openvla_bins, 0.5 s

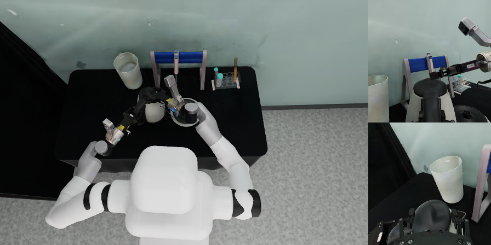R -165 -151 1106, -77 -44 46, 64 -52 56, 69. L -240 -62 1128, 58 -77 28, 82 53 -22, 34. Camera 1210, -1 -37 -93

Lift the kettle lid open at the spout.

127 127 125 128 128 128 255 128 128 128 128 128 128 0
